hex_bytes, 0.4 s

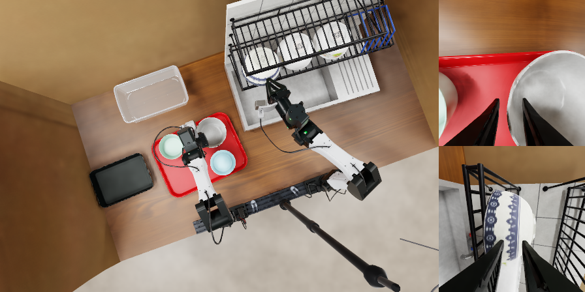R 183 1002 290, -46 18 87, -4 -98 19, 27. L -109 1241 103, 1 91 41, 93 -16 33, 31. Camera 1306, -1 100 5, 100 1 0

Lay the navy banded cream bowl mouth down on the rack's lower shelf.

7DF80B8998027F47FEB5E7FB80280A800800800A9A
